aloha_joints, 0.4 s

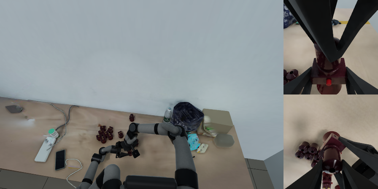R joints -83 -1 -94 -79 -35 -44 -48, 318 126 156, 0 0 -100, -58 82 0, 28. L joints 29 49 10 -118 27 -12 -82, 316 134 106, 1 -98 -22, -100 -1 1, 47. Camera -123 33 1240, 67 2 -74, 4 -100 1
[0.514, 0.864, 0.183, -2.060, 0.464, -0.202, -1.423, 0.52, -1.455, -0.024, -1.634, -1.378, -0.604, -0.775, -0.841, 0.31]

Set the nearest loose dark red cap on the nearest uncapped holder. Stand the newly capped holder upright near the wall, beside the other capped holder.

[0.508, 0.859, 0.176, -2.049, 0.468, -0.217, -1.430, 0.02, -1.462, 0.089, -1.686, -1.652, -0.089, 0.157, -1.037, 0.00]
